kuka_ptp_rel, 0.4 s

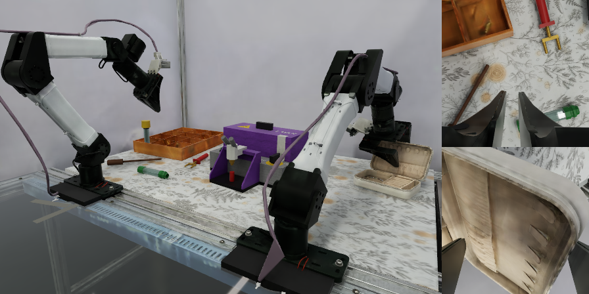R joints -9 138 123 -46 3 -86, 573 -440 86, 48 -13 -87, 84 -21 50, 90. L joints 2 55 56 -44 15 11, 265 288 219, 73 -20 -65, -26 -97 0, 13. Camera -482 -471 350, 81 53 -26, 55 -84 -1

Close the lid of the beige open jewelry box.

R: PTP_REL {A1 0.08, A2 -1.62, A3 -5.13, A4 3.64, A5 0.19, A6 -0.05}
R: GRIP(90.8)
L: GRIP(14.2)
